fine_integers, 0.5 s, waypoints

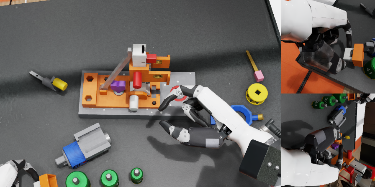R 310 -28 148, 12 96 -25, 98 -8 16, 17, tips 11 89 181, 0 121 181, -11 82 116, -28 85 117, -46 87 119. L 239 199 40, 5 -57 -82, -99 -10 1, 27, tips 6 -80 184, -4 -125 180, -16 -83 118, -33 -83 117, -51 -87 118. Camera 94 36 769, 39 -5 -92, -14 -99 0
30952,-2804,14799,-14045,-14674,-12679,1699,1052,8876,18113,-26,12082,18112,-1070,8244,11634,-2810,8483,11711,-4597,8720,11903,23944,19851,3993,19766,-17810,6176,2680,577,-8030,18391,-410,-12516,17998,-1559,-8319,11763,-3302,-8326,11675,-5079,-8707,11797

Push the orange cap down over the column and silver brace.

30956,-2790,14810,-14035,-14687,-12692,2222,1052,8907,18102,-26,12037,18097,-1070,8244,11634,-2810,8483,11711,-4597,8720,11902,29061,14822,15590,15409,-24338,6297,0,578,-8028,18392,-410,-12508,17995,-1559,-8319,11762,-3302,-8326,11675,-5079,-8708,11796
